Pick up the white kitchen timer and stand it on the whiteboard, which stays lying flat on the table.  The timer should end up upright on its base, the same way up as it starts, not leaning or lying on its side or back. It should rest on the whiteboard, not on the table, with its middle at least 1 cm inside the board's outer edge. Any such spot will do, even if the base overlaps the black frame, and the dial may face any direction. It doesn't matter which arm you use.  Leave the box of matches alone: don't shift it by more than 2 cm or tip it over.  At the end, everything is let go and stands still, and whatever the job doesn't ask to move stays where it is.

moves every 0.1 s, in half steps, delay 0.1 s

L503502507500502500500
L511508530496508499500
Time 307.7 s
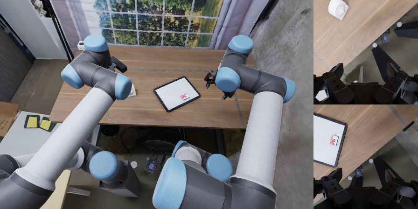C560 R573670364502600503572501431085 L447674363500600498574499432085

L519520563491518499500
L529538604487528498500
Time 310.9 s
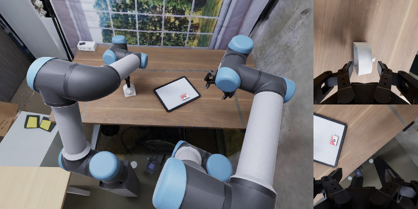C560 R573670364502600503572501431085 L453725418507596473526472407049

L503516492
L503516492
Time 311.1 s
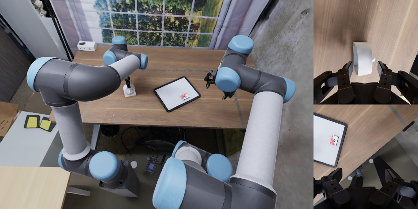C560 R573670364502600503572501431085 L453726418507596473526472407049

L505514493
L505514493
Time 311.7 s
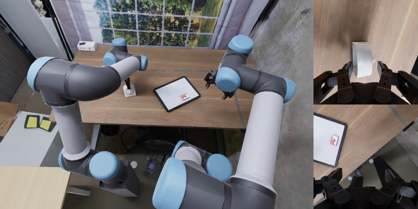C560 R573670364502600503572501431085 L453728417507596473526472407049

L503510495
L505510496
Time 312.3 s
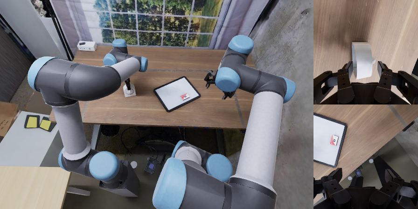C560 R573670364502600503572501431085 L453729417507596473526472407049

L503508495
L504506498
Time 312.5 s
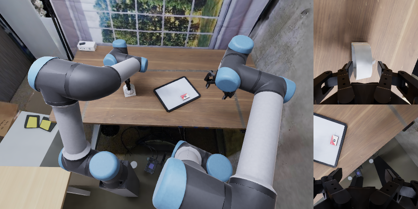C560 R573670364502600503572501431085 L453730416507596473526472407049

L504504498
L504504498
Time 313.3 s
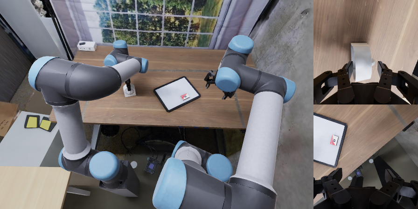C560 R573670364502600503572501431085 L454730416507596473525472407049

hold
hold
L499498502501498498460
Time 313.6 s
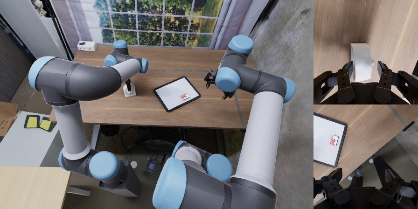C560 R573670364502600503572501431085 L454730416507596473525472407049

L499498502501498498460
L499498502501500498460
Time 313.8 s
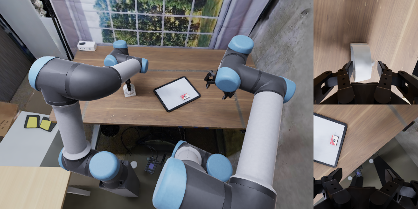C560 R573670364502600503572501431085 L454730416507596473526472407049

hold
L497496500500500500465
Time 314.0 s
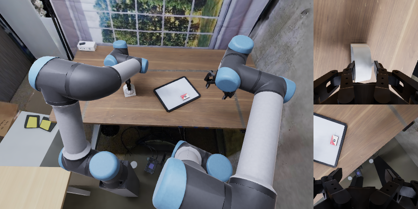C560 R573670364502600503572501431085 L454730416508596473526472407028

L497496500502500501472
L497482500502500501472
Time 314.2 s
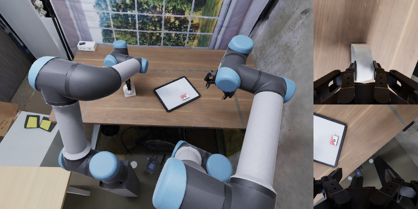C560 R573670364502600503572501431085 L454730416508596473526472407028

L497470500502500501472
L503450500
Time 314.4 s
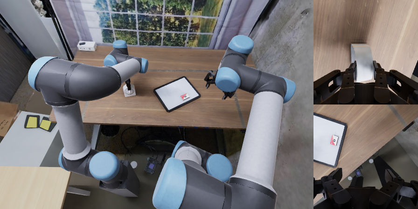C560 R573670364502600503572501431085 L454729416508596473526472407028

L509434501
L520426502
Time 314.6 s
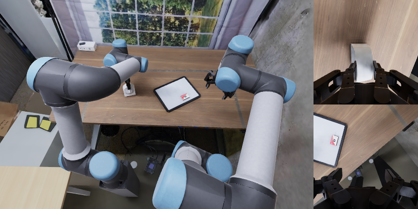C560 R573670364502600503572501431085 L454727416507596474526473407028

L532424503
L529442504
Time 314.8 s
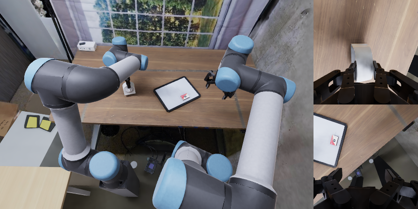C560 R573670364502600503572501431085 L455722416507596474526473407028

L525460503
L516476502
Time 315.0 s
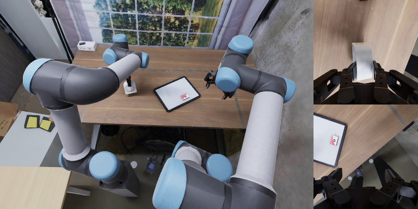C560 R573670364502600503572501431085 L457719416507596474526473407028

L510486503
L506492502
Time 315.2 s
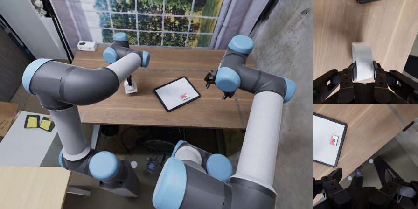C560 R573670364502600503572501431085 L457717416507596474526473407028

L504498501
hold
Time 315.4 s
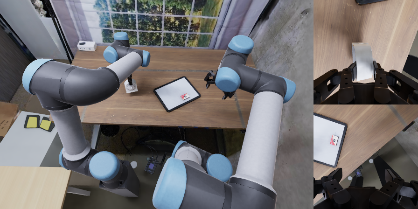C560 R573670364502600503572501431085 L458717416507596474526473407028

hold
L497504500
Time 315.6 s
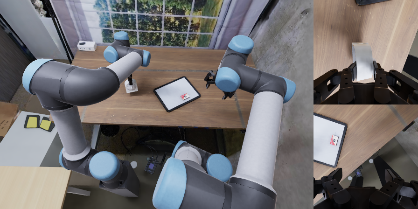C560 R573670364502600503572501431085 L458717416507596474526473407028

L497504500
L497504500
L496504499
L497504498
L497504498
L498504499
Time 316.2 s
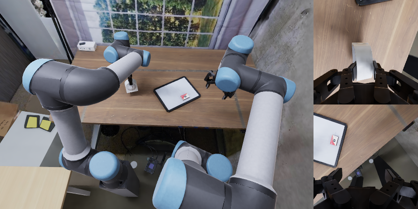C560 R573670364502600503572501431085 L458717416507596474526473407028

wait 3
L534504511
L623510533
L744522550
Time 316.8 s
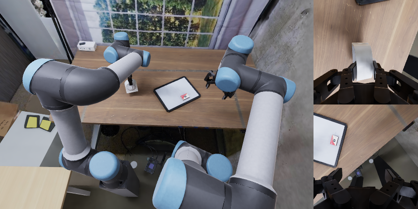C560 R573670364502600503572501431085 L460718417507596474526473407028

L730518545
L810528536
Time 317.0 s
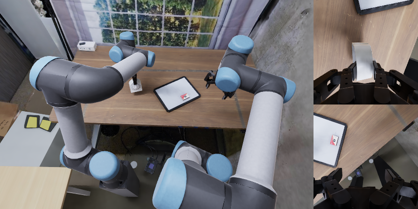C560 R573670364502600503572501431085 L474719420507596474526473407028

L743522520
L777526503
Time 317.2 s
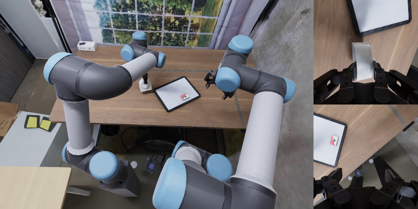C560 R573670364502600503572501431085 L490721423507596474526473407028

L710520497
L692518489
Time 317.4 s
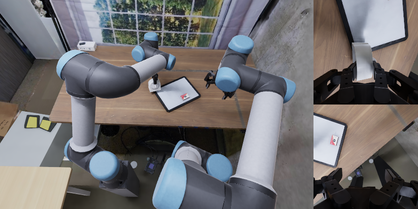C560 R573670364502600503572501431085 L505722423507596474526473407028

L632512490
L586506492
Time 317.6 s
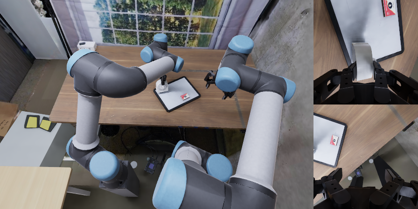C560 R573670364502600503572501431085 L515723422507596474526473407028

L551502494
L528500498
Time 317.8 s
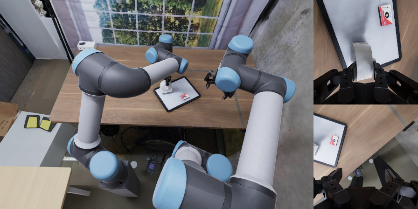C560 R573670364502600503572501431085 L519724422507596474526473407028

L518498498
L510498500
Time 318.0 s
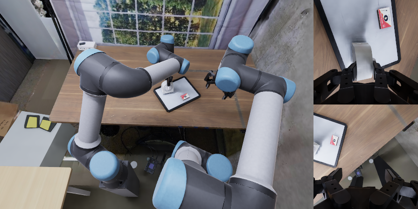C560 R573670364502600503572501431085 L520724422507596474526473407028

L504498501
hold
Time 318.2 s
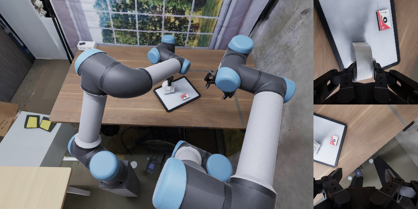C560 R573670364502600503572501431085 L521724421507596474526473407028

hold
hold
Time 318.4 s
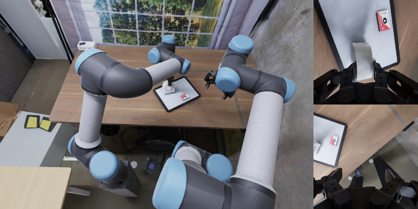C560 R573670364502600503572501431085 L521724422507596474526473407028

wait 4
L497510500497500500490
L498520499
L498526499
L501528498
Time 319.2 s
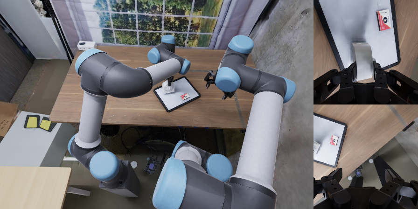C560 R573670364502600503572501431085 L521725422507596473526472407028

L501524498
L501522498
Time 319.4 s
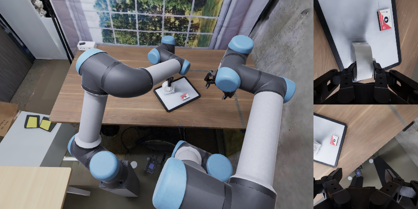C560 R573670364502600503572501431085 L521726422507596473526472407028

L500516497
L498514499
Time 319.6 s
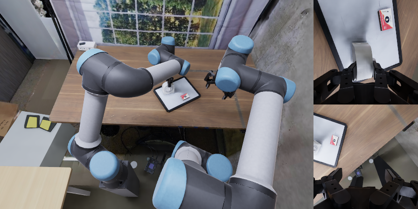C560 R573670364502600503572501431085 L521727422507596473526472407028

L498510499500500500525
L498508499500500500525
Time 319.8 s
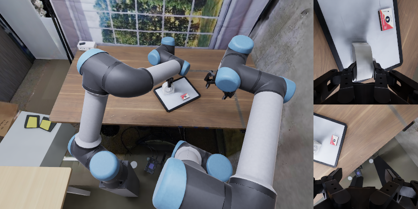C560 R573670364502600503572501431085 L521728422507596473526472407028

L498508499499500502525
L498508499499500502525
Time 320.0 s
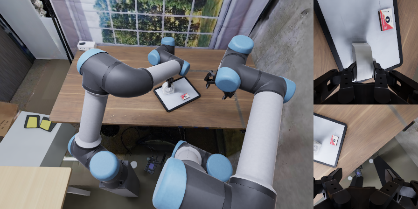C560 R573670364502600503572501431085 L521728422508596473525472407034

L498508499499500502519
L498506499
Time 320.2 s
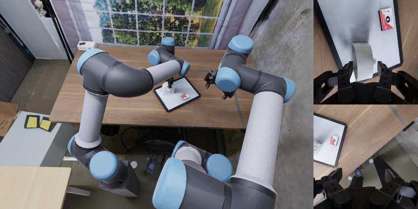C560 R573670364502600503572501431085 L521728422507596473526472407053

L500504497
hold
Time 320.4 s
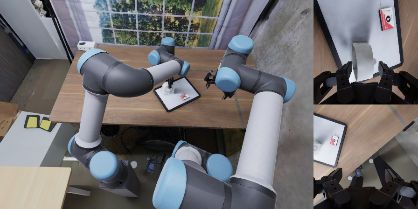C560 R573670364502600503572501431085 L521728422507596473526472407053

hold
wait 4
L500476507500500500520
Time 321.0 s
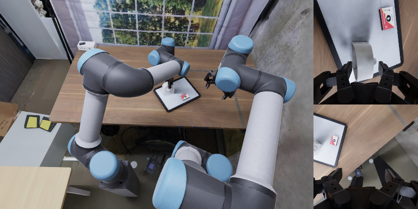C560 R573670364502600503572501431085 L521729421507596473526472408053

L498450513500500500520
L495416524500500500533
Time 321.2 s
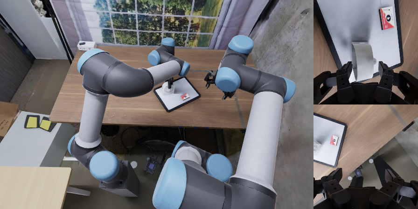C560 R573670364502600503572501431085 L521728421506596472526471408053

L493386534501500498532
L492382536501500498519
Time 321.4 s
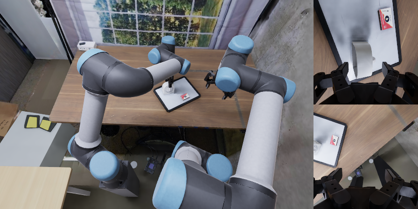C560 R573670364502600503572501431085 L521723423506596472526471408073

L491388533501500498512
L494416525
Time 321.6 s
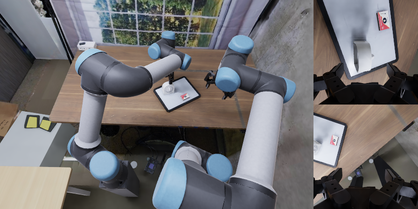C560 R573670364502600503572501431085 L520717425506596472526471408085

L494442518
L496462512
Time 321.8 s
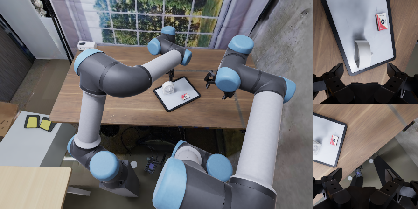C560 R573670364502600503572501431085 L520713426506596471526471408085

L497476508
L498482506
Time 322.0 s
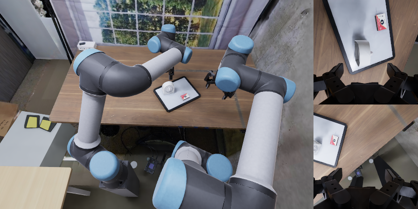C560 R573670364502600503572501431085 L520711426506596471526471408085

L498486506
L499492504
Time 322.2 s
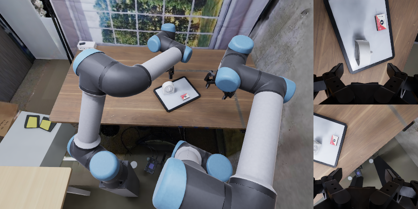C560 R573670364502600503572501431085 L520710427507596472526471408085

L499496502
hold
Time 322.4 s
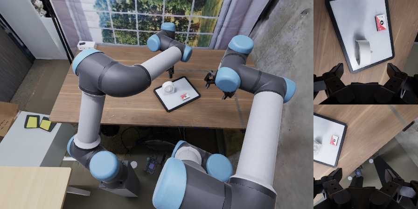C560 R573670364502600503572501431085 L520709427507596472526471408085

hold
L501504498
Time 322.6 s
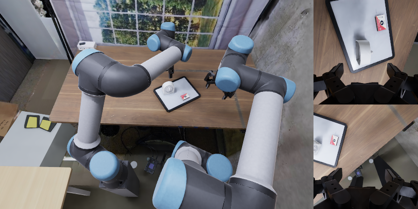C560 R573670364502600503572501431085 L520709427507596472526472408085

L501506498
L501506498
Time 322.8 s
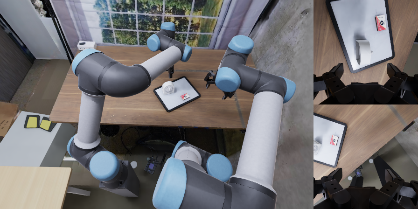C560 R573670364502600503572501431085 L520709427507596473526472408085

L501504498
hold
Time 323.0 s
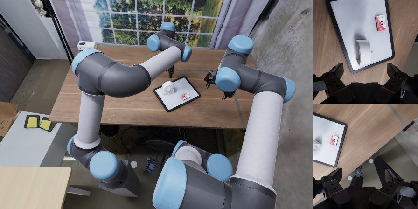C560 R573670364502600503572501431085 L520709427507596473526472408085

hold
hold
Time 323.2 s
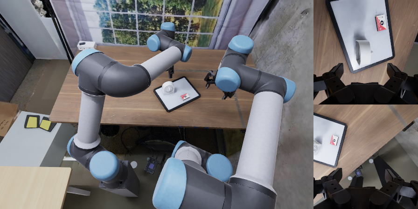C560 R573670364502600503572501431085 L520709427507596473526472408085

hold
hold
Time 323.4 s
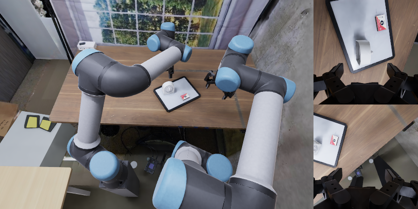C560 R573670364502600503572501431085 L520709427507596473526472408085

hold
hold
